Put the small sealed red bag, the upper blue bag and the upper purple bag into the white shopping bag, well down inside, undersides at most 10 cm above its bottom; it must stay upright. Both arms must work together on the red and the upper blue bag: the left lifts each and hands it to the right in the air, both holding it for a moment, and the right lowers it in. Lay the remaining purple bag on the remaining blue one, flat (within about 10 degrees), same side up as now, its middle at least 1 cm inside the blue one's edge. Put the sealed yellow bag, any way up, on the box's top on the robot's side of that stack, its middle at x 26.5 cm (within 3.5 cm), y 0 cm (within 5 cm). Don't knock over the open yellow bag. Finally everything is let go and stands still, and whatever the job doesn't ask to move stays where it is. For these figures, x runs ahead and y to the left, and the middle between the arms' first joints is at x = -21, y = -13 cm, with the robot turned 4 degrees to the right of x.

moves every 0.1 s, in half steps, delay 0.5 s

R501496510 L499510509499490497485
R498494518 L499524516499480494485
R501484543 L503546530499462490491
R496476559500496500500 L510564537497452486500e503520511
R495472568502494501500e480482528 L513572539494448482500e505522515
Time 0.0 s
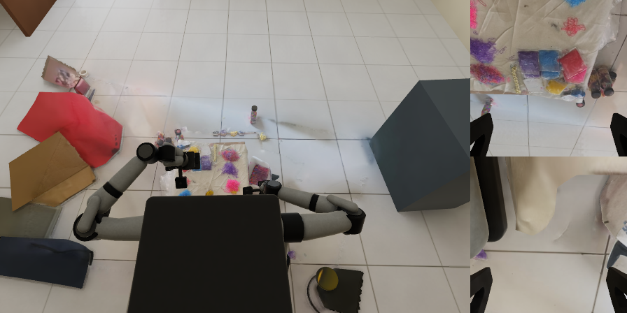C559 R540788365499600498498502600089e597700316 L452733381501595530400503493089e392698305

R495472565501494503500e479482530 L509556543499446483500
R498470567500496500500 L507542554503442483500
R494474562 L510560544497444482500
R494472567499494502500 L509572534493444481500e518546532
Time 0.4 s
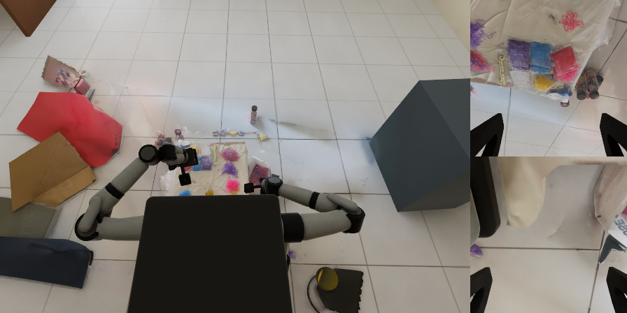C559 R542786370500600498499502600090e597700317 L451738386498595530404507472073e392701306

R495472568502494501500 L504566535493442484500e520532532
R497472569500494500500 L506552544500444486500
R497472566500494500500 L511542554505444484500
R495472568 L515560544499444483500
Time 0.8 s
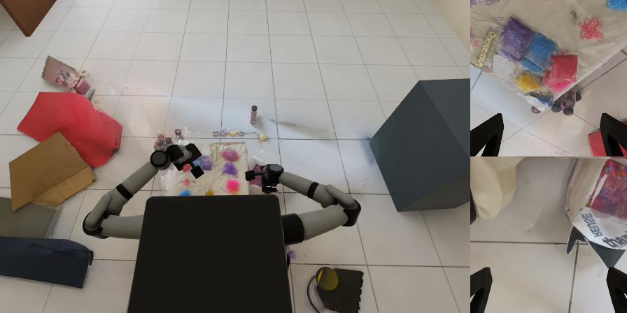C559 R543781386500600499497501600090e593698323 L452751397498596529428519434073e394710312

R495472568500494500500 L512568541494444482500e540530549
R494474562500494500500 L511578535493450484500e542524545
R493474557 L510568544501454487500
R492480540 L511542535505474492500
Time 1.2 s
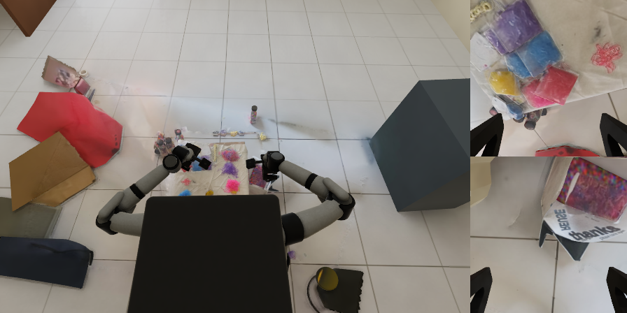C559 R544776398500600499495501600090e590699328 L451763404497596526459523412073e398718318

R491486525 L515542510502494497500
R492494509 L510528499e505502503
R495496504 L501516498e501494503
R496496500
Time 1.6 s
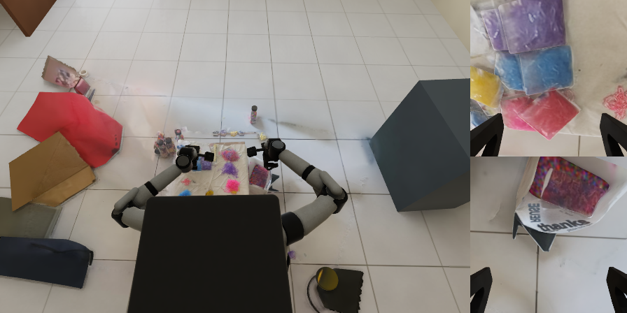C559 R545771411500600500494500600090e586700334 L451778412497598521499521402073e405726325

R496496500 L501490506
R496496500 L501492506
R496496500 L501494506
R496496500 L502496504
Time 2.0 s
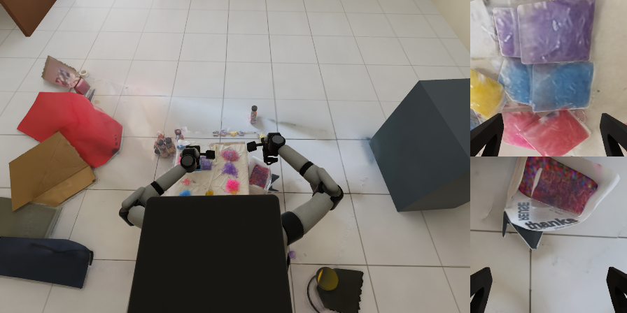C559 R544770416500600501494499600090e584701336 L452785414498598522507522403073e409731328

L502496501
hold
hold
hold
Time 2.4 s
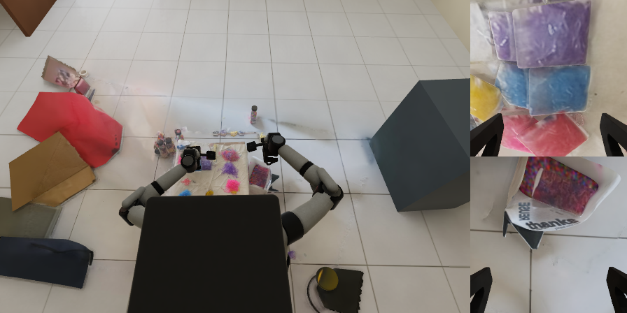C559 R544770415500600500493500600090e584701336 L452785415498597522506522403073e409730328

hold
L500510500500498500500
L500520500498496499500
L501540498
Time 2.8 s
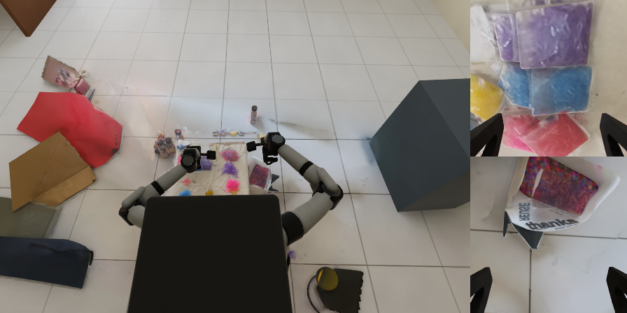C559 R544769415500600500493500600090e583701336 L453785415498597523506523403073e409730328

L501554498498496499500
L503556495
L503548495
L505532496
L505524496
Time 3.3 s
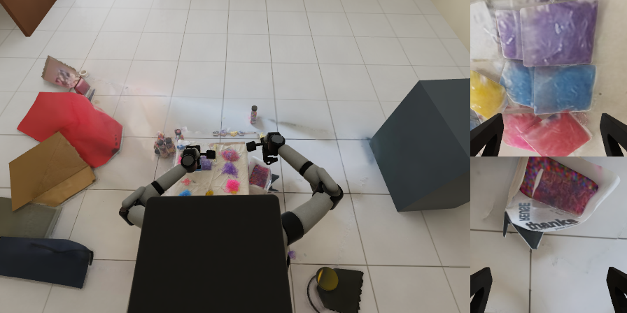C559 R544769415500600500493500600090e583701336 L452785416498597524508524403073e409731328

L506518494
L503518495
L504516493
L505512496
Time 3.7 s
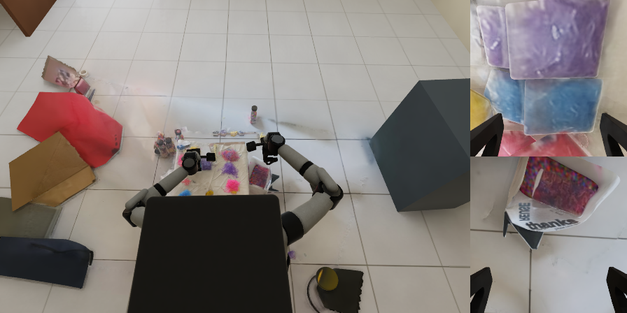C559 R544769415500600500493500600090e583701336 L451793416498597524511524403073e410735328

L505510496
L505510496
L505510496
L503510495
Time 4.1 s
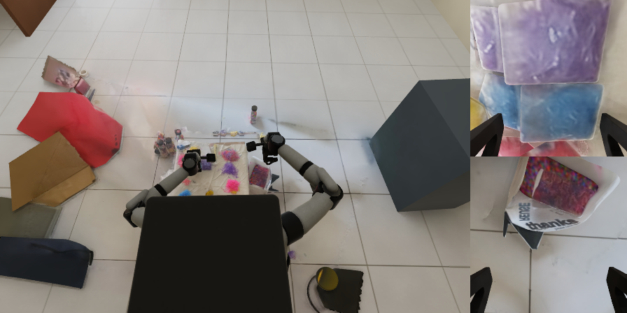C559 R544769415500600500493500600090e583701336 L451795416498597524511524403073e411735328

L503506495
hold
hold
hold
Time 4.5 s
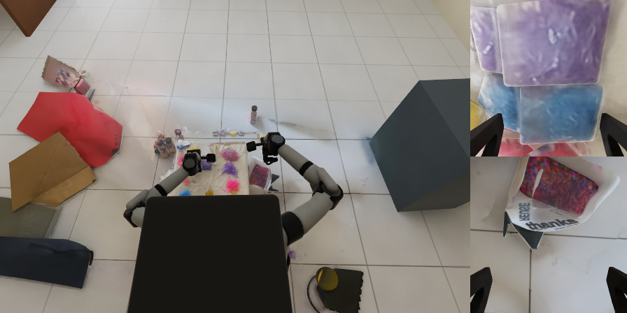C559 R544769415500600500493500600090e583701336 L452795416498597524510524403073e411736328

R502500501500498500489 L500500500499500502472
R502500501500498500489 L500502500499500502472
R502500501500500500495 L500502500500500500484
L500500500500500500492
L499498502500500500492
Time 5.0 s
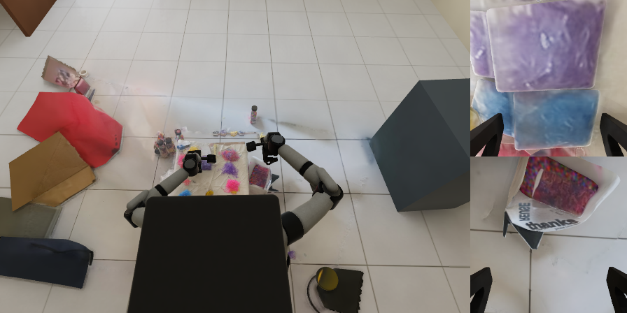C559 R544769415500600500493500600090e583701336 L452796415498597523510523403073e411736328

L499498502500500500492
L497488501
L494478499
L494444499
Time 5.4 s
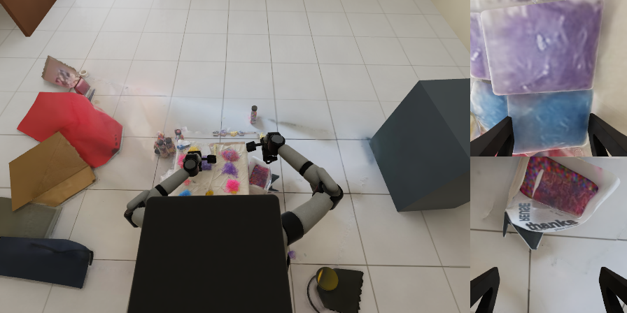C559 R544769415500600500491500600078e583701336 L452797415497597523509523403054e411736328

L494414499500500500490
Re494486501 L513406498512522491490
Re493484500 L534416495523542482490
R480496497500498512500 L542448489530554479490
R464492497500496523500 L543478480528556477490
R446484492495496546500 L540484480528558477490
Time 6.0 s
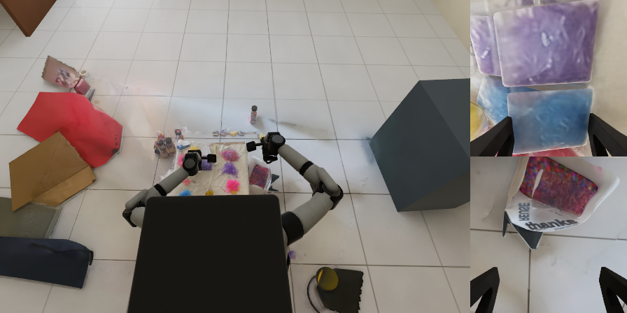C559 R544769416500600500492500600078e583700336 L453789415498597523507523403054e409733327

R432480488491496563500 L542474486529558476490
R429482489489498571500 L542470489529556476490
R425486484487498570500 L541474490529556476490
R424486486486498571500 L542472489532556475490
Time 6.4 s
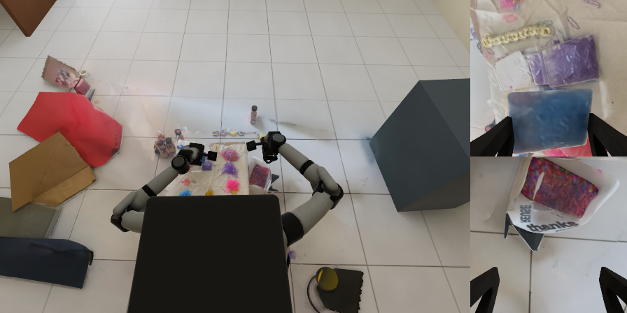C559 R542768415495600499491501600078e583700336 L461774415520591537482541410054e402730321

R426482490488498573500 L547466492531556472490
R424484490488498573500 L556462490533558473490
R412484486488498573500 L558460494532558475490
R408496485490498555500 L567464502527546479490
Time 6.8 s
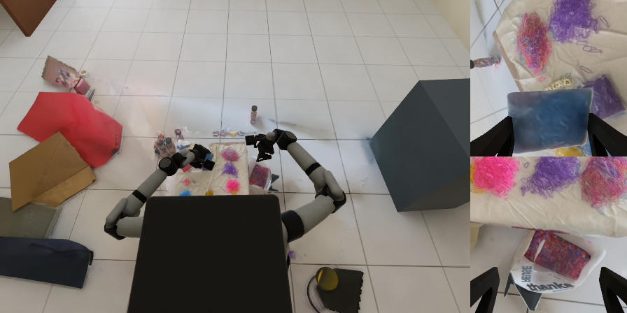C559 R525761413449585492486501599078e587707335 L472768411554574539454565440054e400732316

R413508488492500535500 L571474511522532483490
R421510491497502520500 L558490505512518489490
R431514490499502509500 L535498508504504493490
R450516490 L513498506
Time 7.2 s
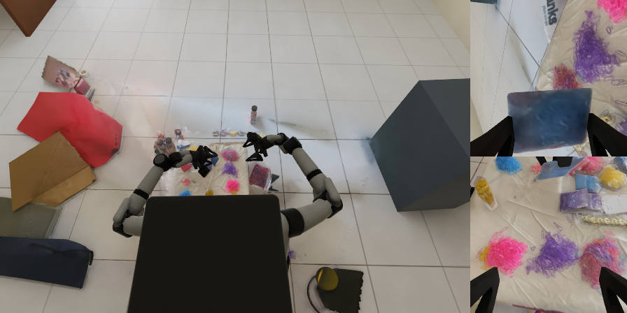C559 R512757411418555485483500599078e588718334 L481765408577558525449581471054e404737320

R465514492 L502498504
R483510497 L500496504
R490510496 L500496504
R494508499 L500496504
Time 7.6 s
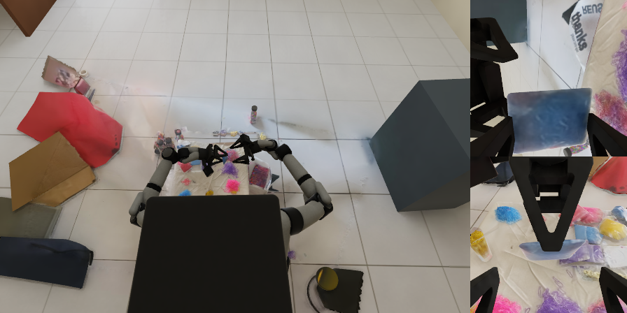C559 R497758410408536484483500599078e584728336 L492762409586548515453588491054e414743329

R493508496 L501498503
R495508497
R495508497
R496504500
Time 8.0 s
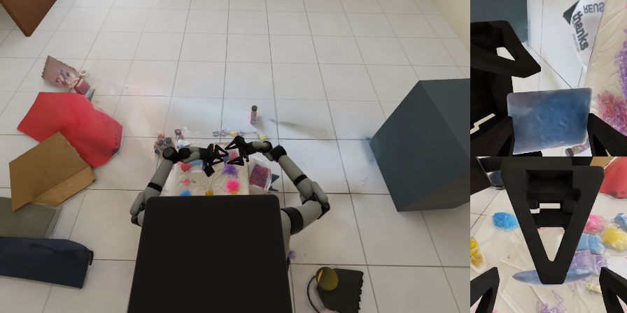C559 R492759409408535484482499598078e582730337 L493762409586548515453588492054e414743329

hold
hold
hold
hold
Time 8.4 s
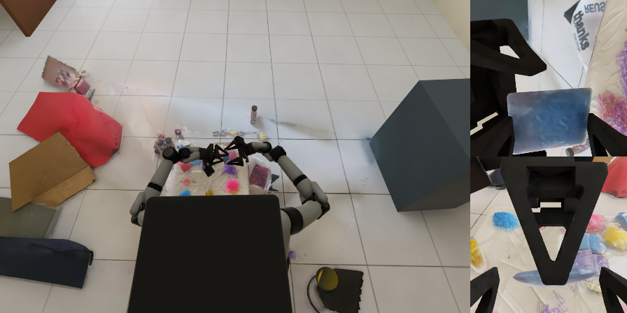C559 R492759408408535484482499598078e582730337 L493762409586548516453588491054e414743329

hold
R499496502
R498494503
R495492504
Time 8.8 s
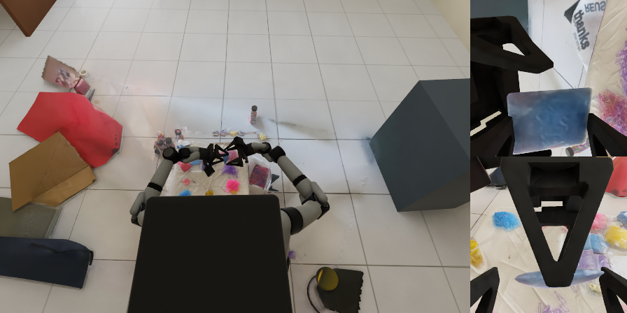C559 R491760408408535484483500598078e582730337 L493762409586548516453588491054e414743329

R497492505
R500496504
hold
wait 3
R502500501500500500464
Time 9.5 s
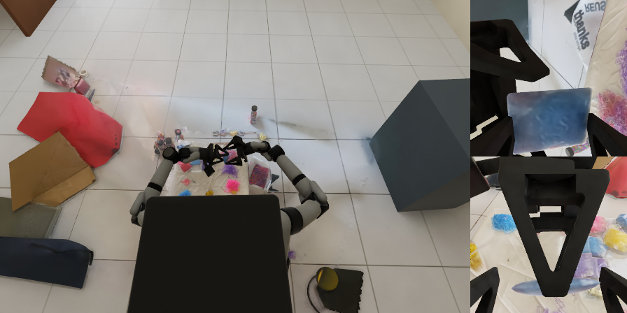C559 R490759409408535484482500598078e581729338 L493762409586548516453588491054e414743329

R502498501500500500464
R500500500500500500478
R500500500500500500492
R500500500500500500492
R500500500500500500492
hold
